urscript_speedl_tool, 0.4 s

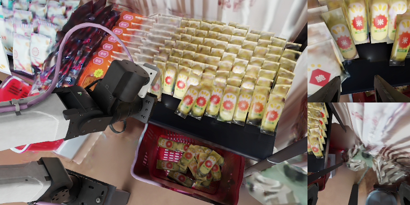R 412 248 87, 12 89 43, 96 1 -29, 90. L -88 472 257, 29 79 54, 86 2 -50, 37. Camera 1022, -13 88 45, 99 15 0

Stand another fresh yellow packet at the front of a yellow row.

speedl(in_tool([0.000, 0.000, 0.000, 0.00, 0.00, 0.00]), a=5) # right
rq_move(0) # right
speedl(in_tool([-0.259, 0.129, 0.013, 0.09, 0.03, -0.02]), a=5) # left
rq_move(113) # left
